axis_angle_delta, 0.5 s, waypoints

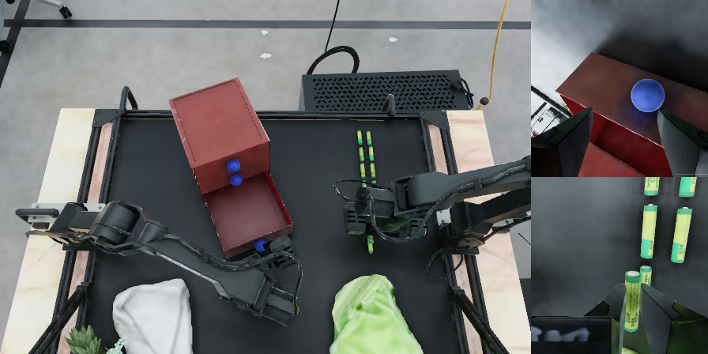R 3 -250 55, 0 20 -98, 0 -98 -20, 9. L -48 10 79, 67 -20 -72, -27 83 -48, 46. Camera -309 -5 1037, 42 1 -91, 1 -100 -1

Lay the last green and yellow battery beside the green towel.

right position: -0.8 -2.3 -0.8; rotation: -1.00 0.00 0.00 7.3; gripper: 0.0
left position: -0.2 0.8 -1.2; rotation: 0.49 -0.42 0.77 7.1; gripper: 4.6
